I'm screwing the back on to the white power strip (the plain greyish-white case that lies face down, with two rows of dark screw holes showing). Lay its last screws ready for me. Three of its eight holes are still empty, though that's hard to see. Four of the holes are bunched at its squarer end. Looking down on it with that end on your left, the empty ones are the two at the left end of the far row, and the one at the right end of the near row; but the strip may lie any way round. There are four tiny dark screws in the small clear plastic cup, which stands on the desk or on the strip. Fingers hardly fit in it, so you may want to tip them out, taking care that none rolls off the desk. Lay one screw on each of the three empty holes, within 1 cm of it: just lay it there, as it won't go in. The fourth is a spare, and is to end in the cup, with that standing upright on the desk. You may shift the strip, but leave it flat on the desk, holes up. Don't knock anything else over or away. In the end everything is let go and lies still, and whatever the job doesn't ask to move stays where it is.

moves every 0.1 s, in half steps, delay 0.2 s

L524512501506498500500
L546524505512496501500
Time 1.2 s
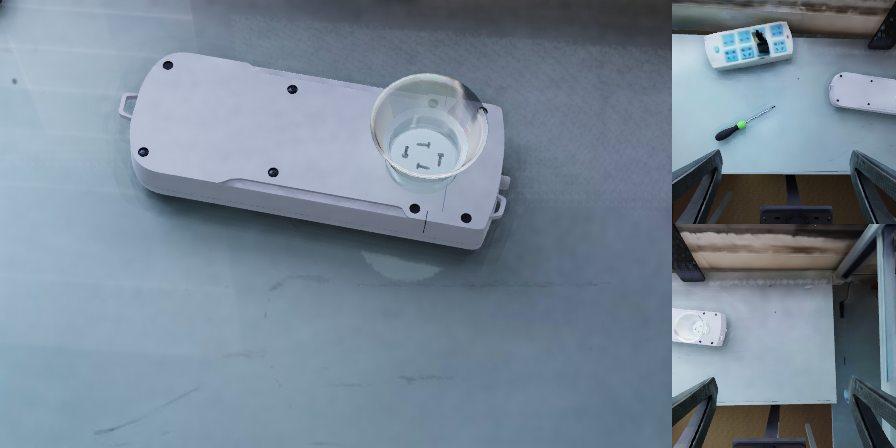C566 R574607316503588548600500493098 L436609324504589545600498494098

L568534504518494501500
L570524510526490501500
L567520518530484500500
L565518526532482500500
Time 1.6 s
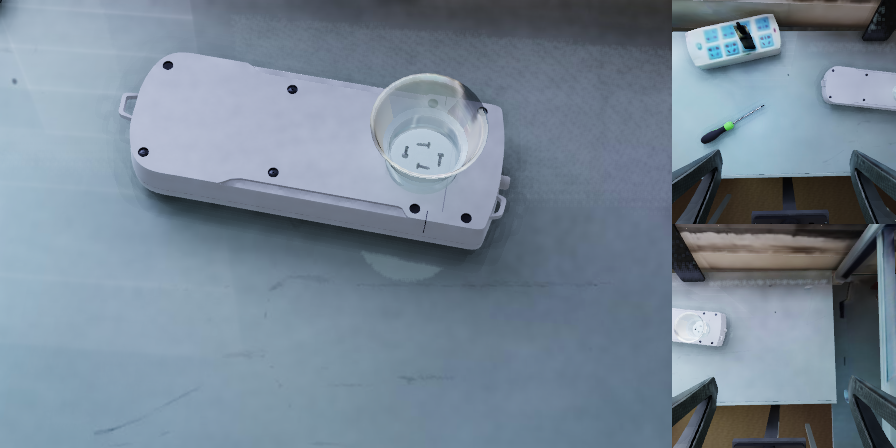C566 R574607316503588548600500493098 L445616323505589545600499491098

L563522528532480500500
L563520528532478498500
L539506526528478498500
L541502526530478496500
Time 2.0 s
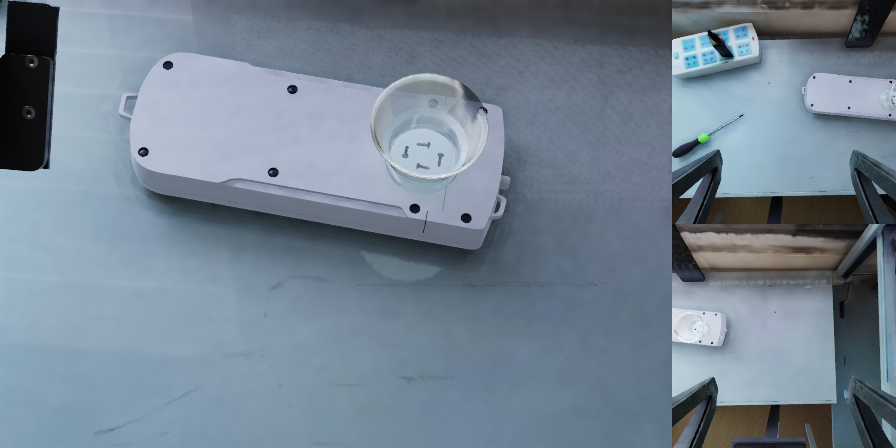C566 R574607316503588548600500493098 L457622323504585553600501491098

L547506525530478498500
L563518522530482498500
L543510518526484497500
L541512524526480497500
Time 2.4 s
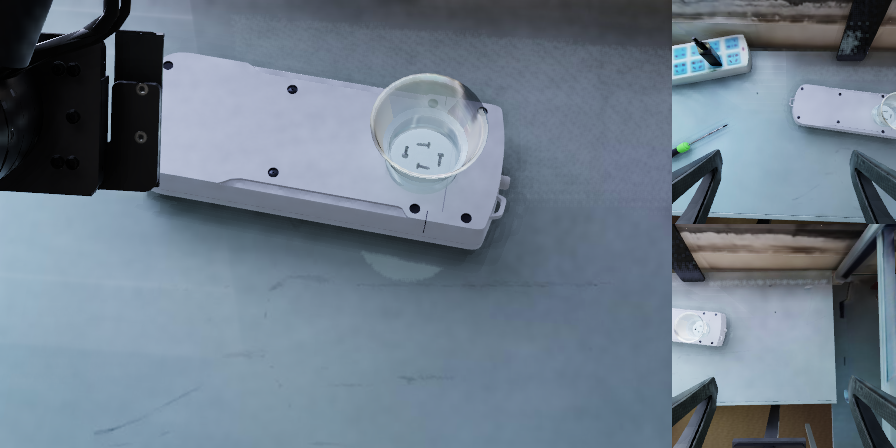C566 R574607316503588548600500493098 L469627324501578562600503495098

L549516525528480498500
L565526522528482498500
L547520519522484497500
L545514521524482497500
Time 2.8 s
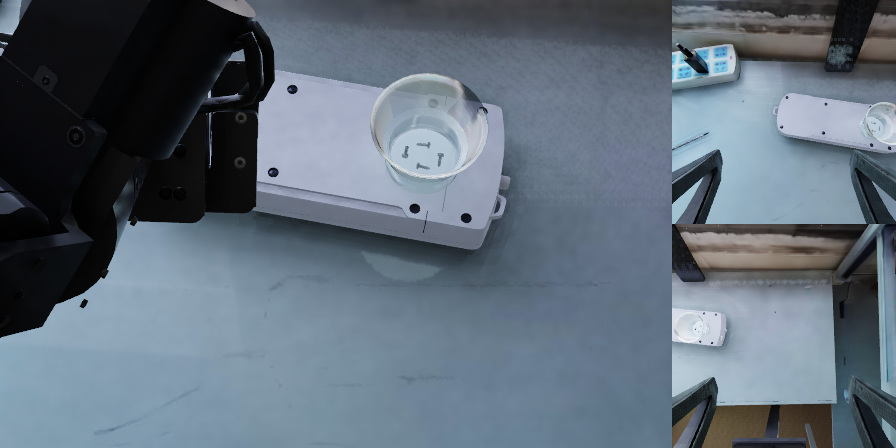C566 R574607316503588548600500493098 L479632325498572569600504498098

L551512521528482496500
L563524520530484498500
L547522515524486499500
L545516517524484497500
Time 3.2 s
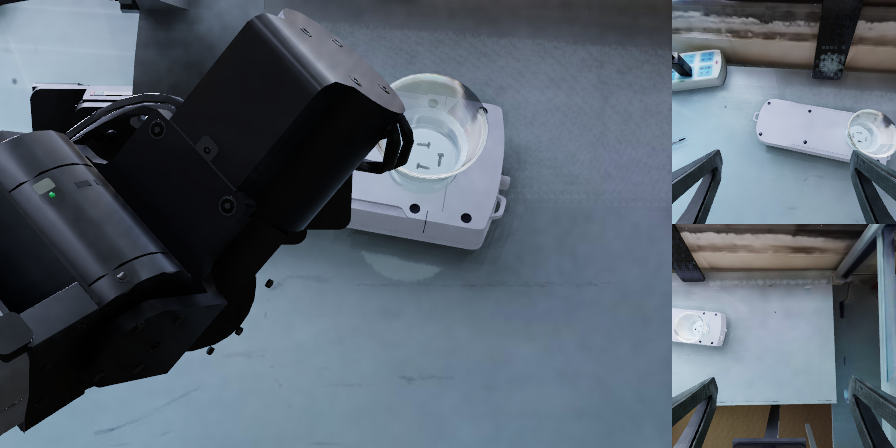C566 R574607316503588548600500493098 L489637327496566575600504501098

L551512519528484496500
L565520516528484498500
L549512515524486497500
L551506517526486495500
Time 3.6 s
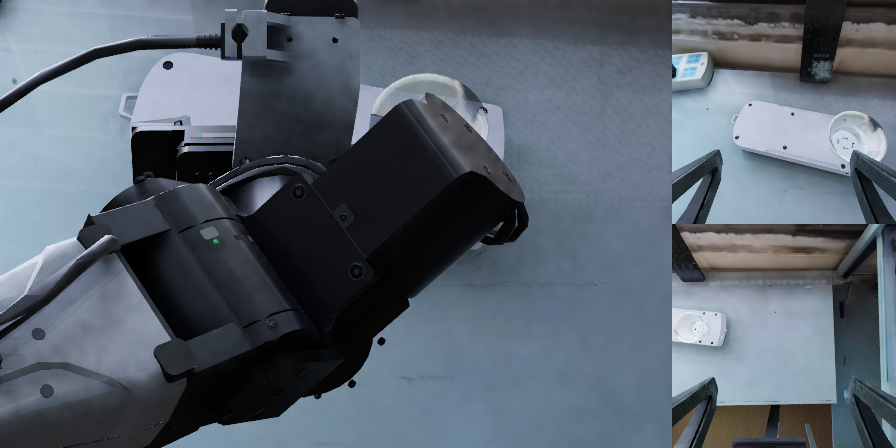C566 R574607316503588548600500493098 L498644327493559580600506505098

L555494519529486492500
L561498519529488492500
L555502515526488493500
L533494514520490495500
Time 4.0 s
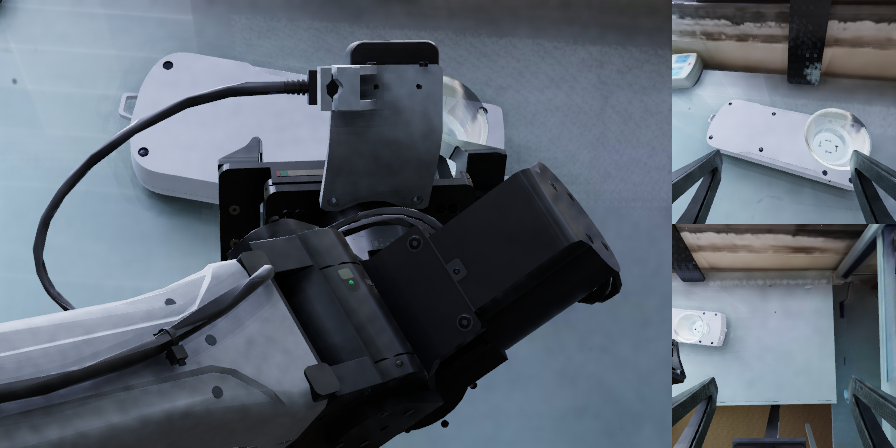C566 R574607316503588548600500493098 L507650328490552585599506508098

L527488514518490495500
L523486511518490495500
L526492509516492497500
L522496505514492499500
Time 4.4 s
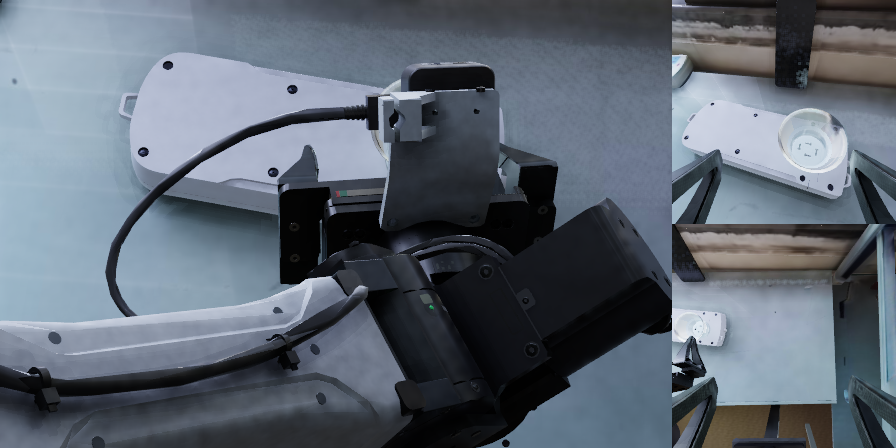C566 R574607316503588548600500493098 L514652329489547588599504510098

L518496505512494501500
L518492507512494501500
L518494507512494501500
L518496507512494501500
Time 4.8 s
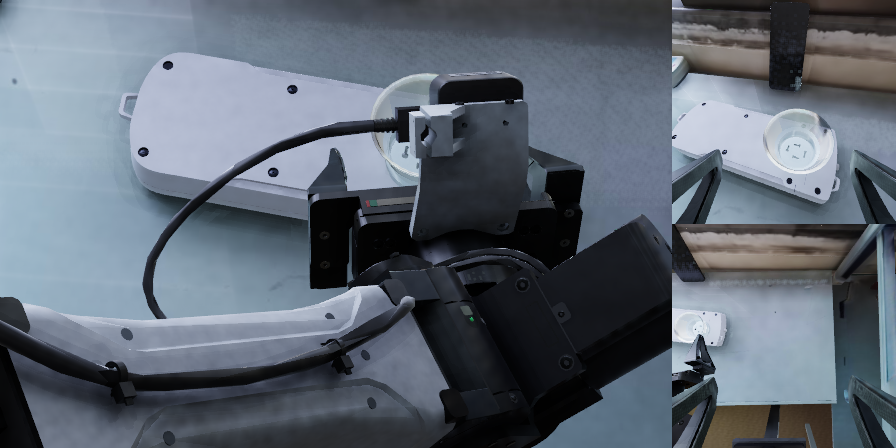C566 R574607316503588548600500493098 L517654330488543589599503512098

L514494505510494501500
L508492502508494500500
L504488504508494498500
L500488502508496500500
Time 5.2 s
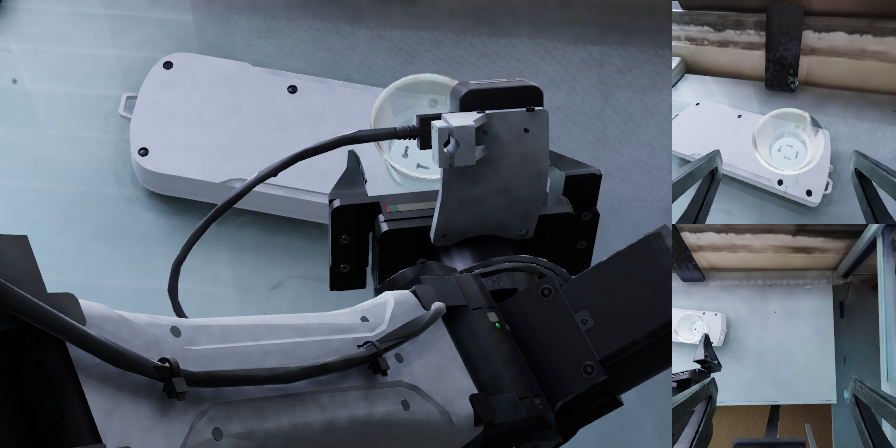C566 R574607316503588548600500493098 L520655330487541590599503513098

L498492502506496502500
L498492502506496502500
L498494502506496504500
L498494502506496504500
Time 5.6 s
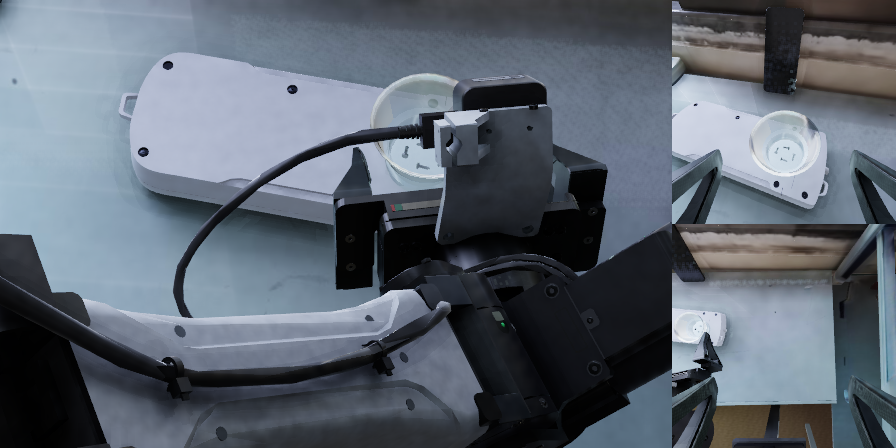C566 R574607316503588548600500493098 L520654330487541591599501513098

L498494502506496504500
L498494502506496502500
L498494502504496502500
L500494500
L500494500
L500496500
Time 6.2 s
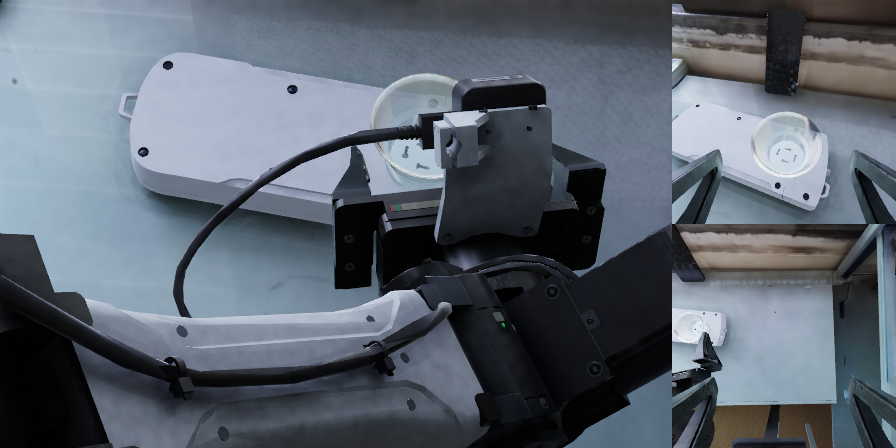C566 R574607316503588548600500493098 L520654331487540591599502514098

hold
hold
L497512518
L496522532
L496528540
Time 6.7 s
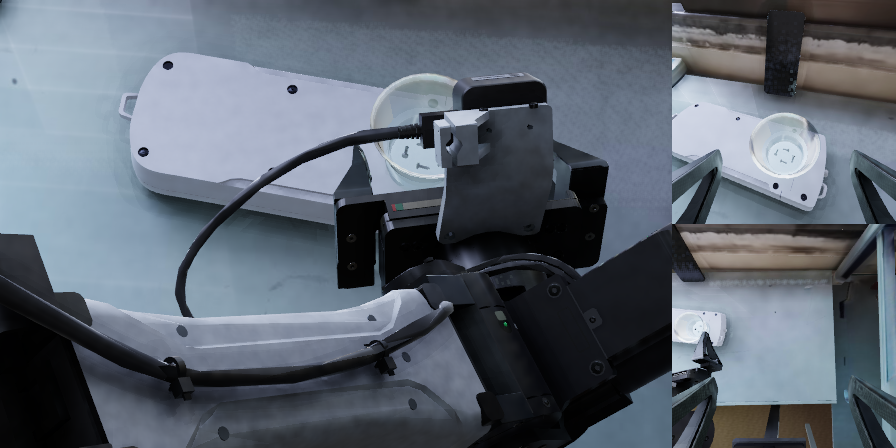C566 R574607316503588548600500493098 L520653331487540591599501514098

L496520532
L496518528
L499520522
L497524522
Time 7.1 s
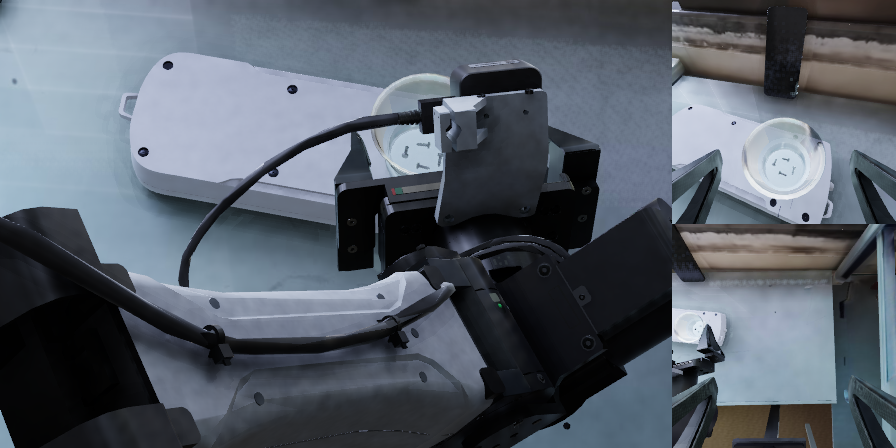C566 R574607316503588548600500493098 L520656335485538591599501516098

L493528520
L493528518496504504500
L495528516496504504500
L495528516496504504500
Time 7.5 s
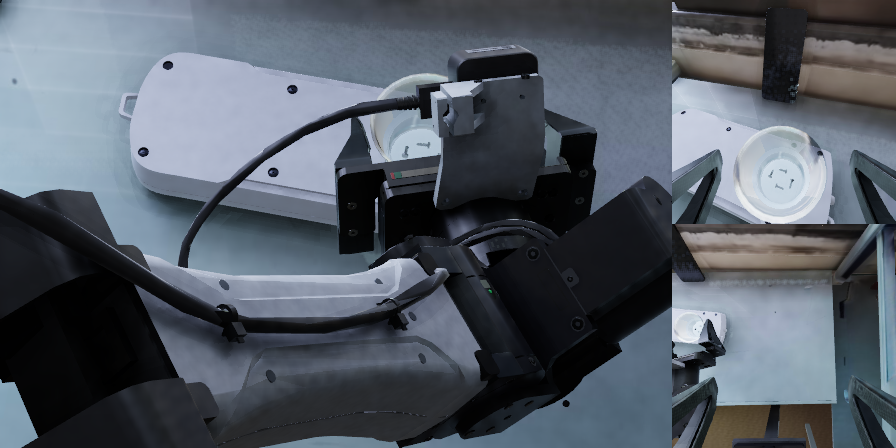C566 R574607316503588548600500493098 L520658338485537592599501516098

L497526514496504504500
L496522508496504502500
L496518504
L496516502
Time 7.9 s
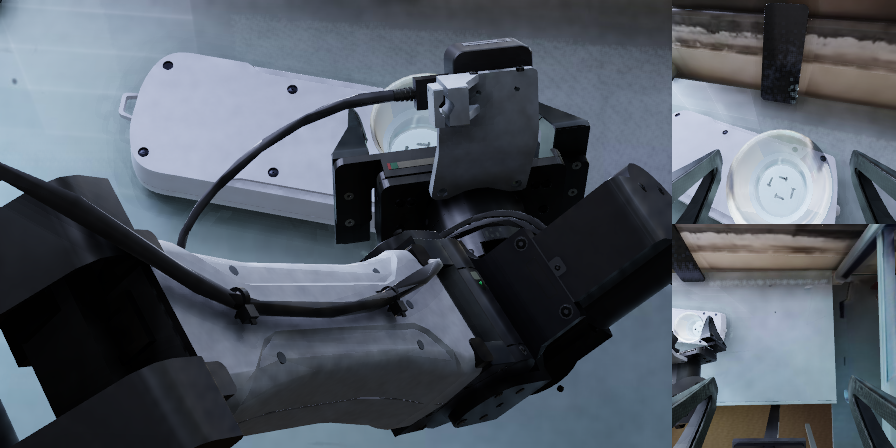C566 R574607316503588548600500493098 L520659340485537592599501516098

L496516502
L496516502
L496514502
L498512500
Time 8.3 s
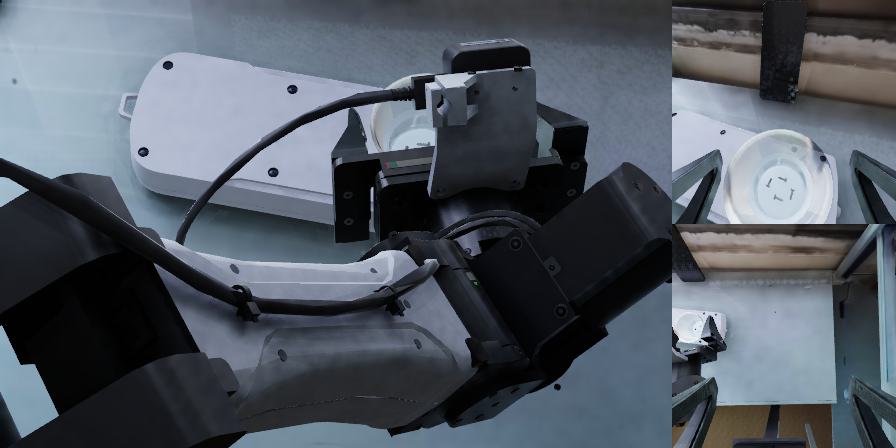C566 R574607316503588548600500493098 L520660341486537592599501515098

L498512500
L496510500
L496508500
L496508500
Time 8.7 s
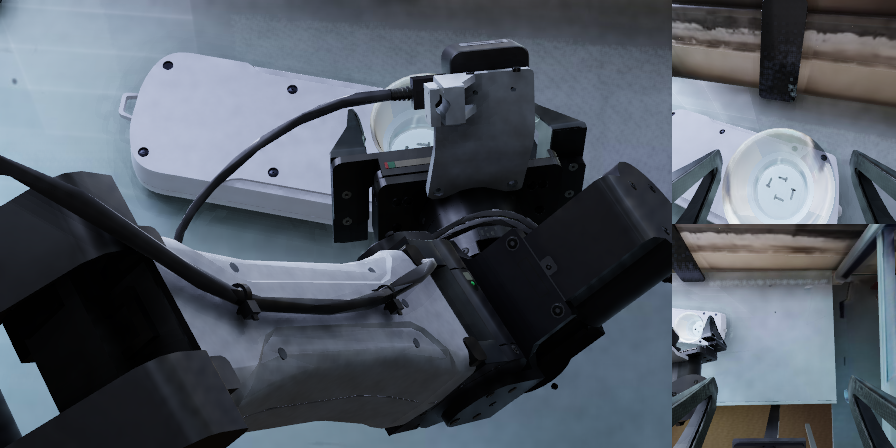C566 R574607316503588548600500493098 L520661341486538592599501515098

L498506500
L498506500
L498506500
L498506500
L498506500
L496506500
L496506500
L498504500
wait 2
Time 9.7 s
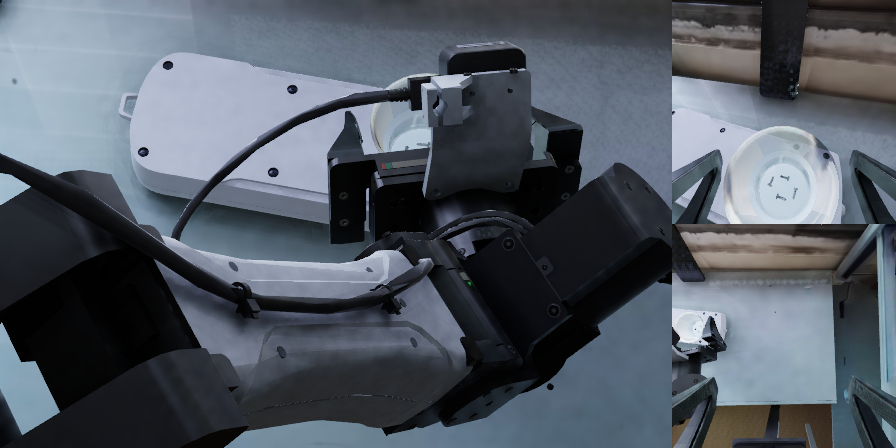C566 R574607316503588548600500493098 L519661341486538591599502514098

hold
L500500500500500500495
L500500500500500500495
L500500500500500500494
L500500500500500500494
L500500500500500500494
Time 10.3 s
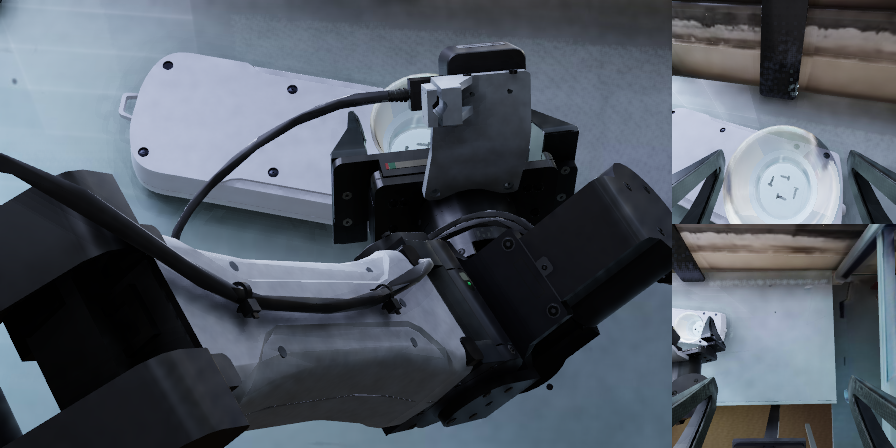C566 R574607316503588548600500493098 L519661341486539591599502514093

L500500500500500500494
L500500500500500500494
L500500500500500500494
L500500500500500500494
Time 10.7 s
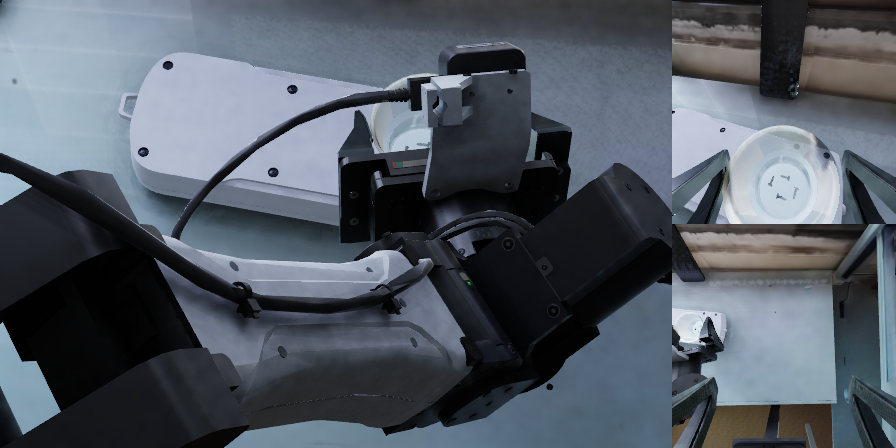C566 R574607316503588548600500493098 L519661341486539591599502514085

L500500500500500500494
L500500500500500500494
L500500500500500500494
L500500500500500500494
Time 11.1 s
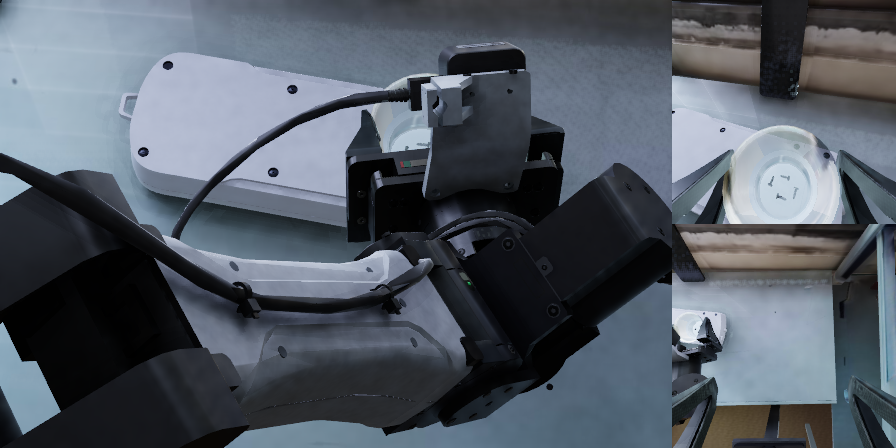C566 R574607316503588548600500493098 L519661341486539591599502514076

L500500500500500500494
L500500500500500500494
L500500500500500500494
L500500500500500500494
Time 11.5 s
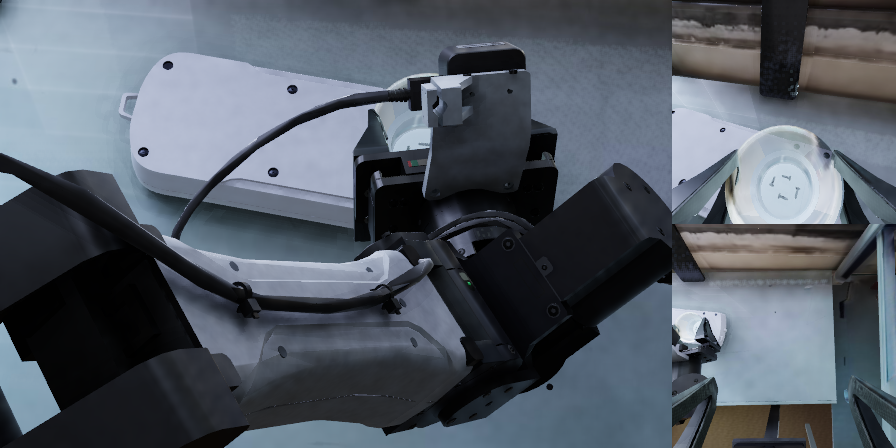C566 R574607316503588548600500493098 L519661341486539591599502514068

L500500500500500500495
L500500500500500500495
L500476500486496495507
L500452498470492490500
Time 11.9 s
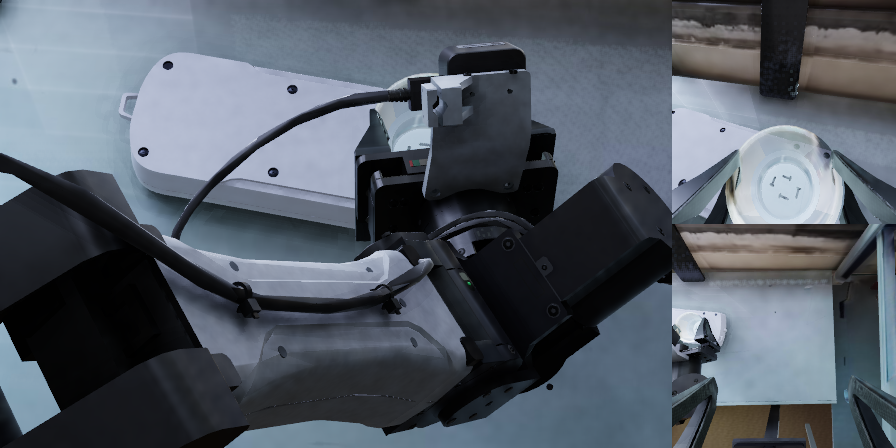C566 R574607316503588548600500493098 L519661341486539591599502514067

L493442486459488488500
L482436471453484483500
L461458440447484485500
L446476419443482485500
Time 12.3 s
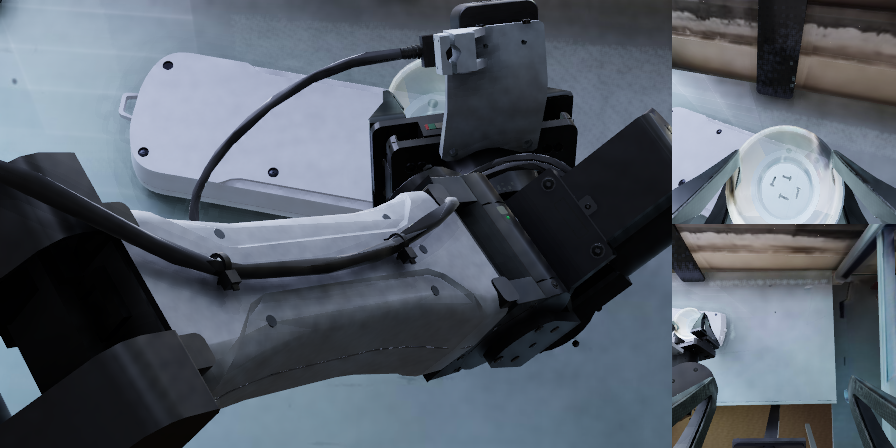C566 R574607316503588548600500493098 L521657342485550585599500517067

L439490406443482485500
L439490404443480485500
L445484407445480483500
L449480409447478481500
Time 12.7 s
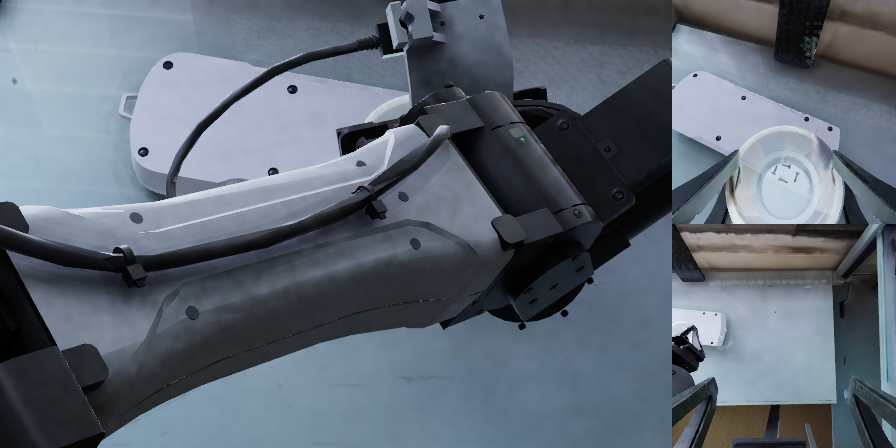C566 R574607316503588548600500493098 L516656333484571568597499524067

L451478407447478479500
L451478405447480479500
L451478405447480479500
L449484403445480481500
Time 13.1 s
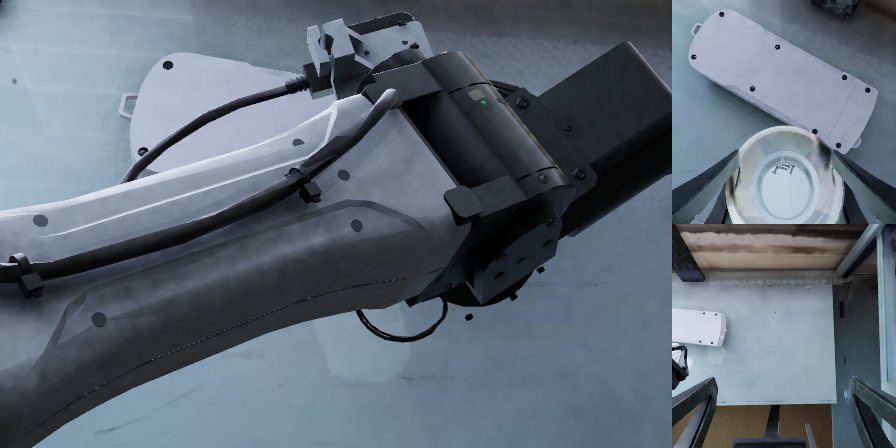C566 R574607316503588548600500493098 L509656321485588546594499533067

L455498409443482483500
L461508418443486485500
L474516432443490481500
L483518443443496479500
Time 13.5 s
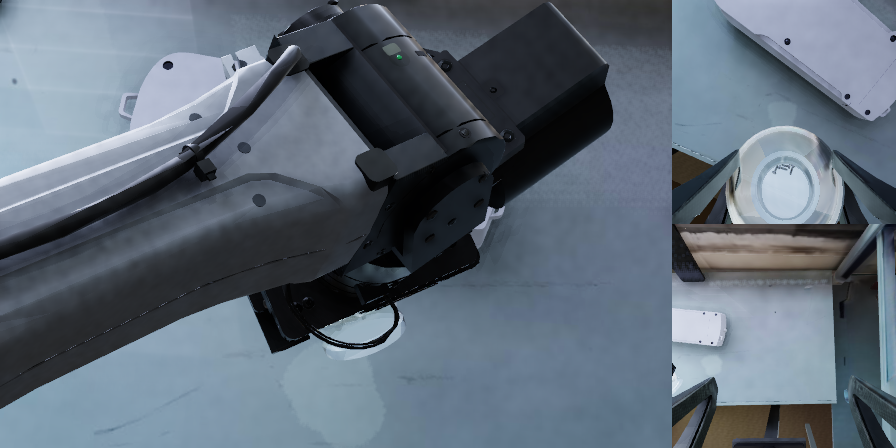C566 R574607316503588548600500493098 L504656311492597521591499542067

L495520454445500475500
L500526460445502475500
L504536460441504475500
L506540462441506475500
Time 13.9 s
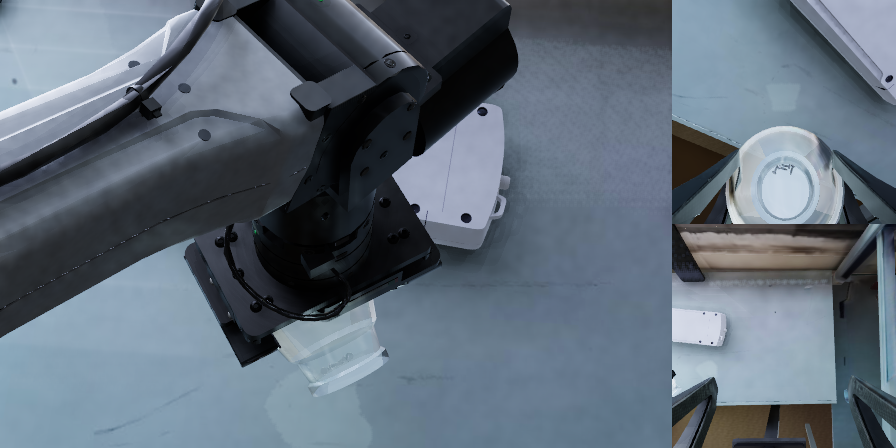C566 R574607316503588548600500493098 L502660307503600497588499547067

L506526464445506475500
L506510464447506473500
L506492466451506475500
L508480470453504475500
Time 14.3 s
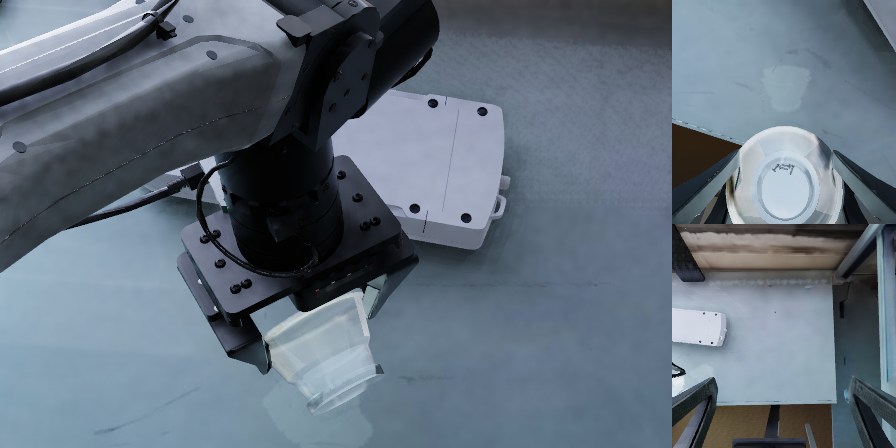C566 R574607316503588548600500493098 L502668306514595472588501547067

L508472472459504478500
L506470470461502482500
L502472470473502488500
L502474472480500495500
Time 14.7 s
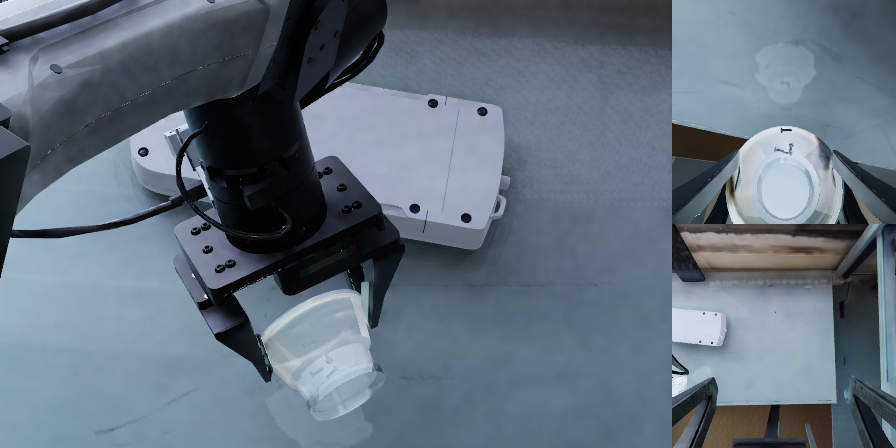C566 R574607316503588548600500493098 L502670305523586455589500545067

L499464478500500504500
L497458482511498513500
L493450488525498519500
L492444492533498522500
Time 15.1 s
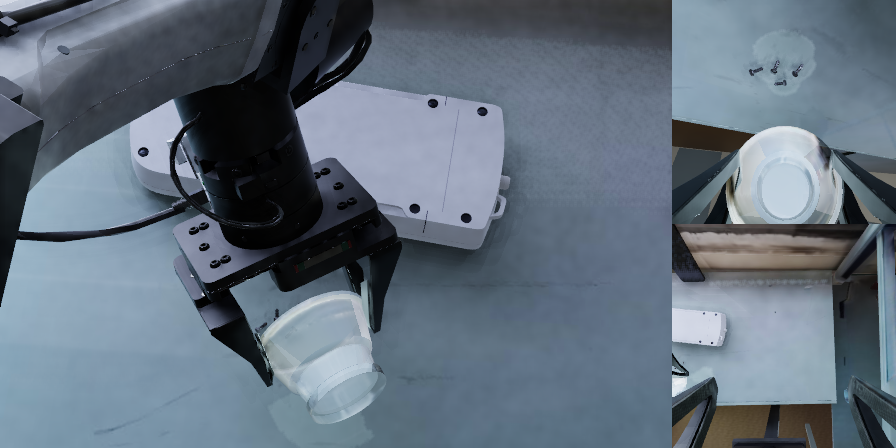C566 R574607316503588548600500493098 L502669304525584452589499545067

L488446495537496524500
L484454499537494526500
L480460501538492528500
L480460501539492526500
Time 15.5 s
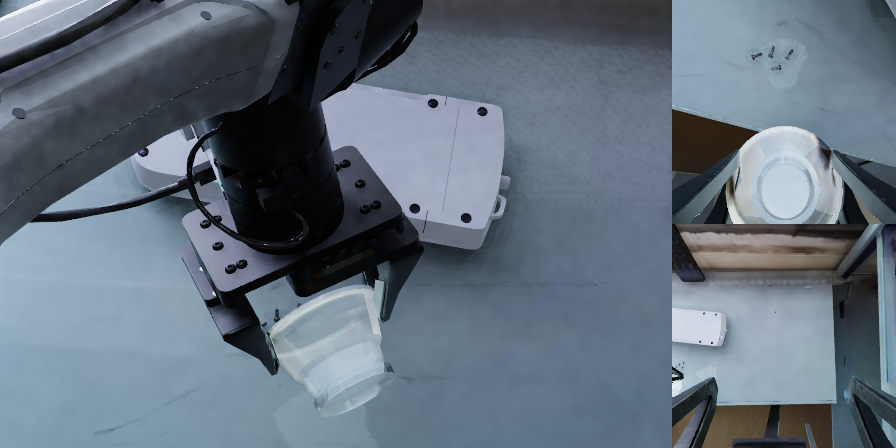C566 R574607316503588548600500493098 L503663304518593467590498543067

L480458503541492526500
L480456505543492526500
L480466503531492520500
L480474503519492513500
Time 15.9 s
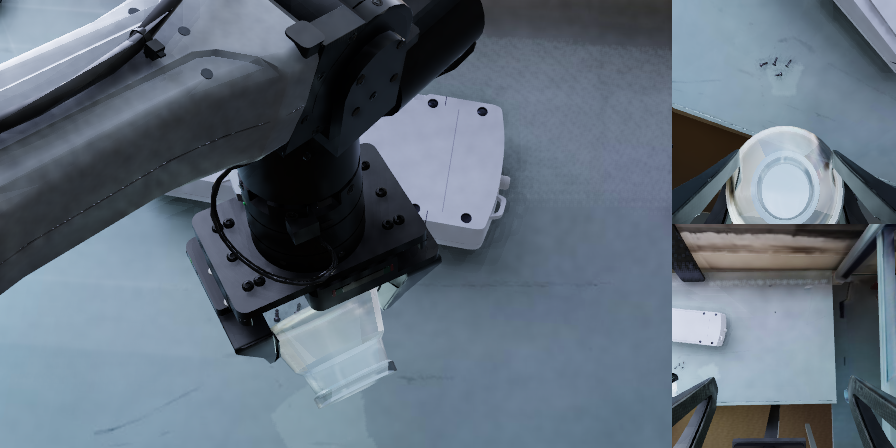C566 R574607316503588548600500493098 L503659305507599485590500543067

L480480501510492509500
L482482497506494506500
L486482495504496504500
L486482493
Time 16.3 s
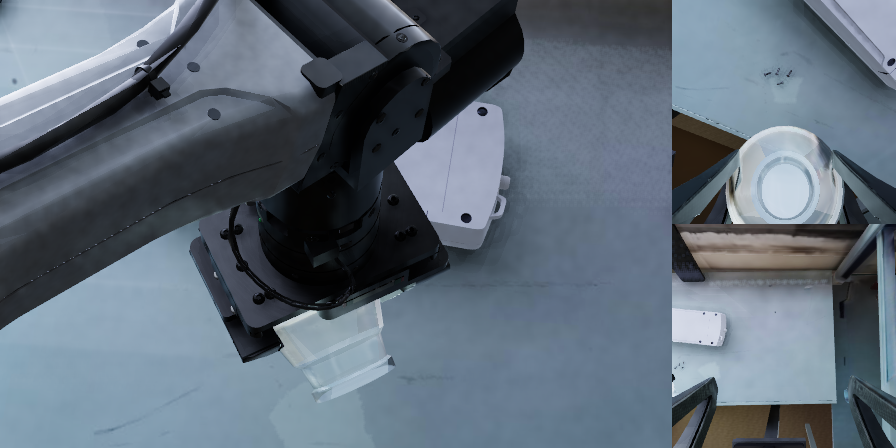C566 R574607316503588548600500493098 L503657306502600494590501544067

L488482493
L488482493
L488482493
L488482491
L488482491
L488482491
L488482491
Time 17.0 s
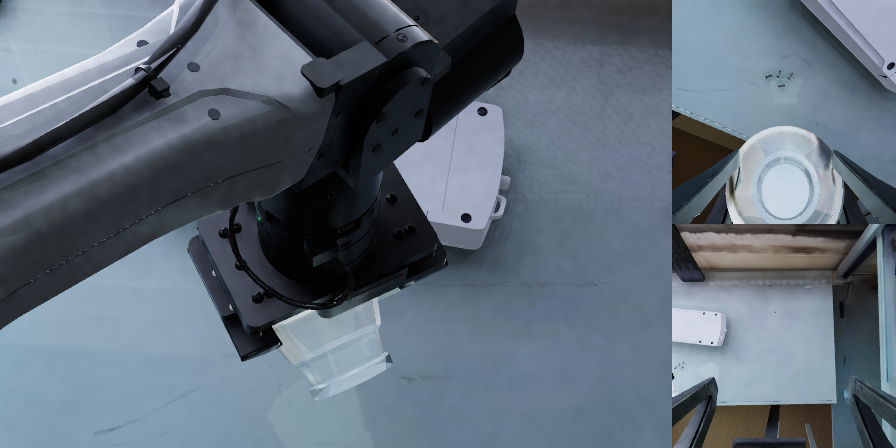C566 R574607316503588548600500493098 L502657306501600495590501544067

L488484491
L490486493
L490490493
L490492493
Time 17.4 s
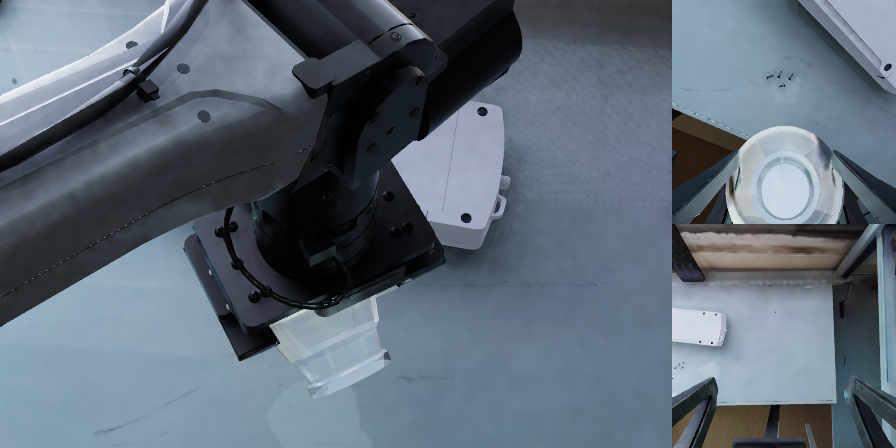C566 R574607316503588548600500493098 L502656306501600496589501545067

L492492492
L492492492
L492492492
L490492493
L490492493
L492492494
L494492494
L494494496
L494494496
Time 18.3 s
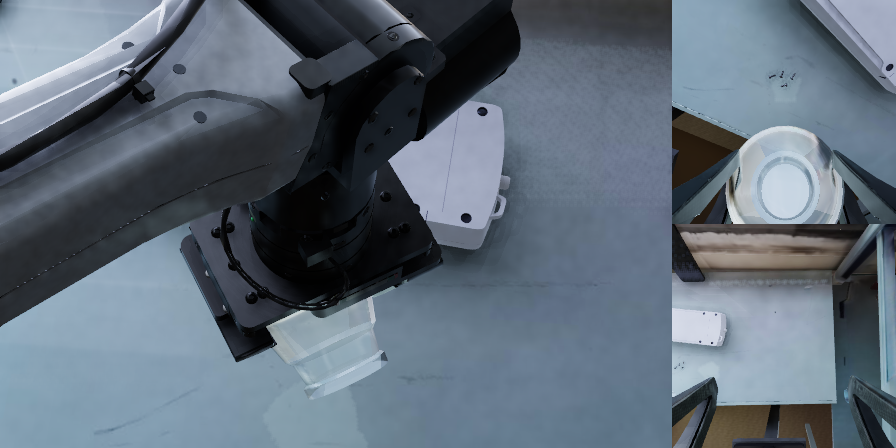C566 R574607316503588548600500493098 L501656306501600496589501545067

L494494496
L496494496
L496494496
L496494496
L494494496
L494494496
L496494496
L496494496
L496496498
L496496498
L496496498
L496496498
L496496498
L498496498
L512496501514508503500
L526498505528516504500
L539500510540522504500
L547502517548524503500
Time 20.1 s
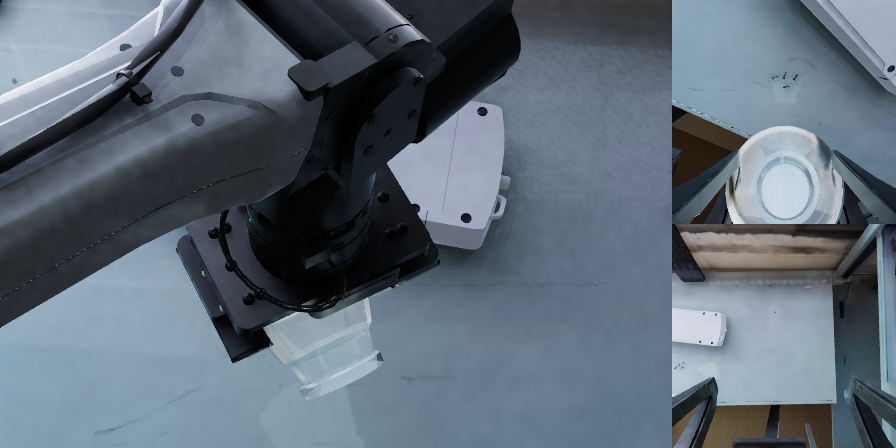C566 R574607316503588548600500493098 L501656305499600498590502544067

L547504527552522503500
L548502533554522503500
L550500537554522501500
L554496537554524501500
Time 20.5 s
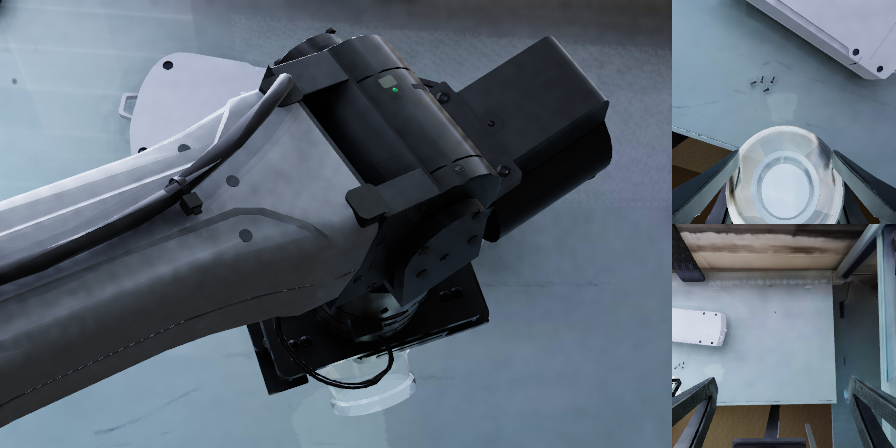C566 R574607316503588548600500493098 L507657304497598518595498530067

L554496537556524501500
L556494535556526501500
L556494535556526503500
L556492535556526503500
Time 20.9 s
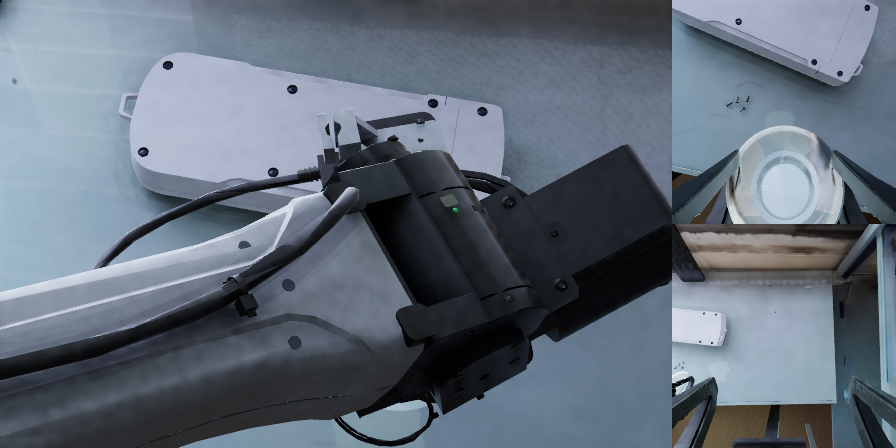C566 R574607316503588548600500493098 L514658306498591540598495517067

L558494535558526503500
L558498535558528503500
L560500533558528505500
L564498534558526505500
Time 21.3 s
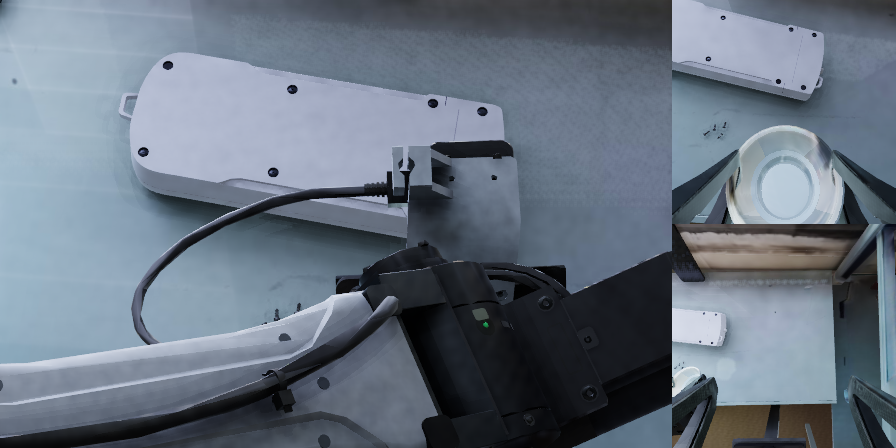C566 R574607316503588548600500493098 L520658309504579561600495501067

L562502532558526503500
L559506527558524501500
L545518525552516499500
L539522520546508493500
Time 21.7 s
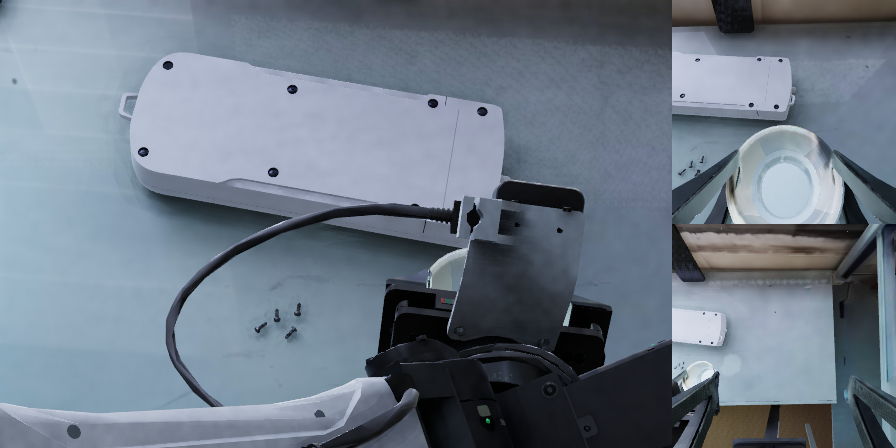C566 R574607316503588548600500493098 L526659311511565575599499487067

L533522518539504488500
L527516514535502488500
L525502511525500487500
L522498509519500489500
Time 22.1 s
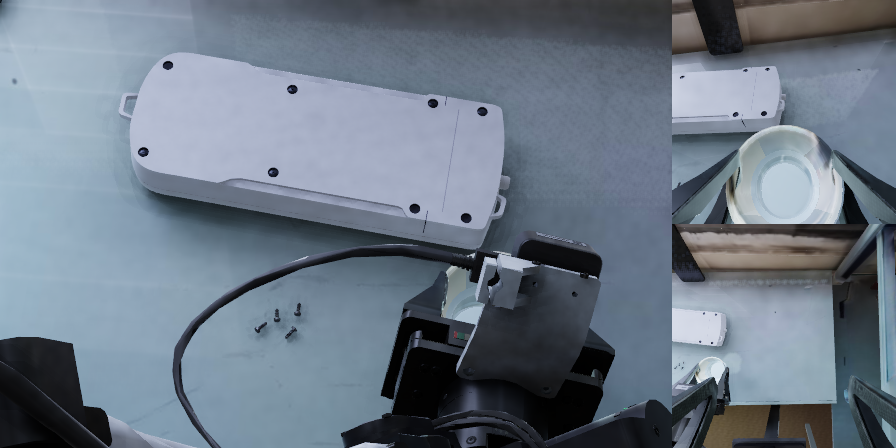C566 R574607316503588548600500493098 L529666313516548586598506479067

L518500507513498491500
L510512505508498494500
L506524502506500496500
L506526500
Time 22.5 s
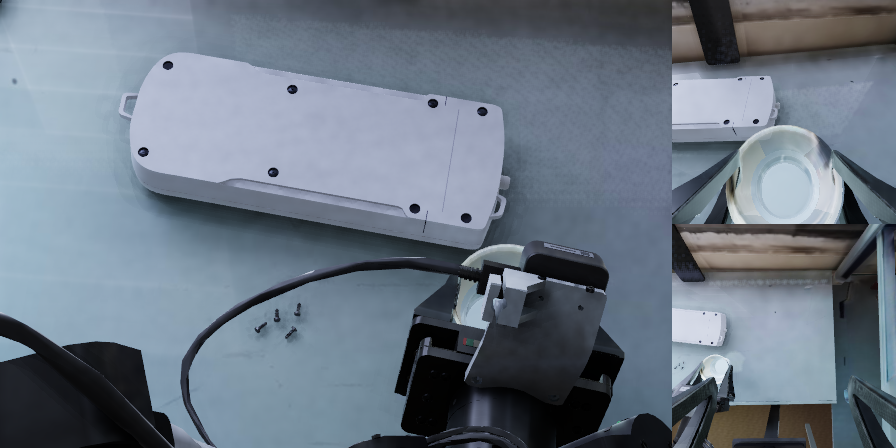C566 R574607316503588548600500493098 L531666314518541590598503480067

L506526500
L508518500
L506512500
L506508500
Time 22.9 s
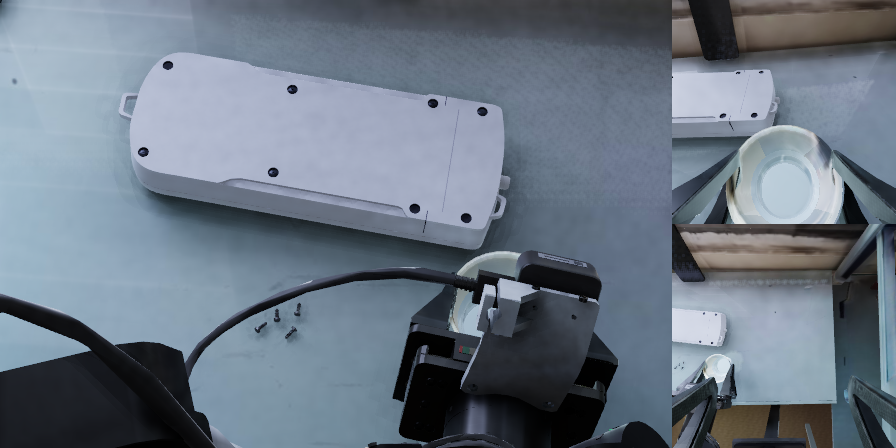C566 R574607316503588548600500493098 L531669314518540590598502480067

L504508500
L504508500
L504508500
L504510500
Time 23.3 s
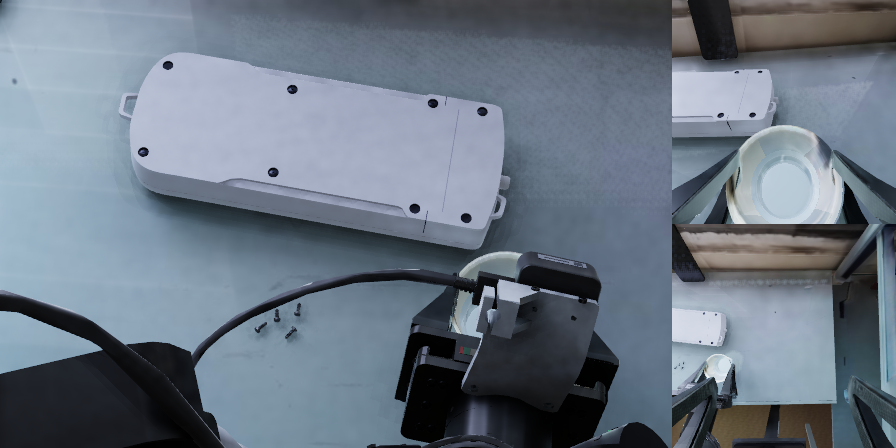C566 R574607316503588548600500493098 L532669314518540590598502480067

L504510500
L504510500
L504510500
L504510500
L502508500
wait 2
